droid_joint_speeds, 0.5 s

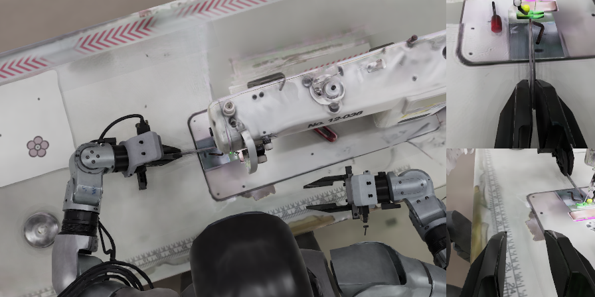R joints 23 -55 -1 -11 38 -31 73, 116 -142 69, 17 95 -26, 98 -18 0, 30. L joints -43 52 -33 15 -26 3 -74, 263 74 23, -8 -84 -53, -100 8 3, 4. Camera 111 23 901, 16 -4 -99, -27 -96 0

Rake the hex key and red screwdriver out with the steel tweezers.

[0.00, -0.01, 0.00, 0.00, 0.01, 0.00, -0.01, 0.63, 0.00, 0.00, -0.01, 0.00, -0.01, 0.00, 0.01, 1.00]
